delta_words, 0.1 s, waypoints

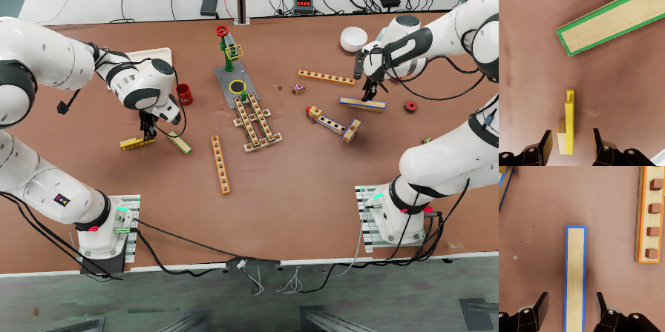R 474 953 728, 0 100 -1, 24 1 97, 58. L -420 954 545, -43 89 -16, 38 2 -93, 50. Camera 1030, -1 92 39, 100 1 0

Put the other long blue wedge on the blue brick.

R right 0 tipaway 0 close 1 L left 13 up 6 away 6 cw 3 tipleft 1 close 1
